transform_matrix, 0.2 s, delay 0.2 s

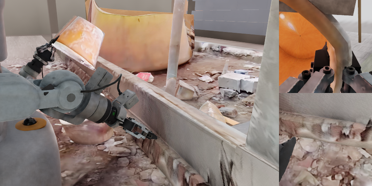R 422 -214 274, 80 13 -59, 16 -99 0, 92. L 276 399 505, 69 1 72, -71 -16 68, 10. Camera 128 -768 611, 41 85 -32, 90 -44 1
right matrix: 0.583 0.165 0.796 0.422 0.100 -0.986 0.131 -0.214 0.806 0.004 -0.591 0.274; gripper: 0.092
left matrix: -0.127 -0.712 0.691 0.276 0.987 -0.163 0.014 0.399 0.103 0.683 0.723 0.505; gripper: 0.010

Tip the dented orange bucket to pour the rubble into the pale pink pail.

left matrix: -0.125 -0.678 0.724 0.282 0.987 -0.162 0.019 0.400 0.104 0.717 0.689 0.491; gripper: 0.000
